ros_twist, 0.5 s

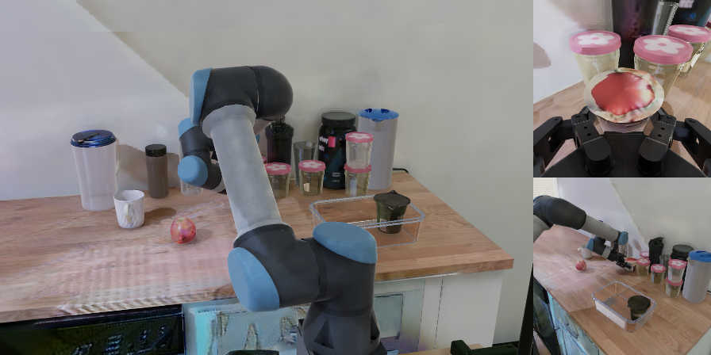R 744 55 39, 62 -63 -47, -71 -71 0, 70. Camera -929 338 710, 92 -19 -35, -20 -98 0

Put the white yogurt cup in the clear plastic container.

twist: {linear: {x: -0.011, y: 0.013, z: 0.041}, angular: {x: 0.00, y: 0.00, z: 0.00}}
gripper: {position: 0.030}
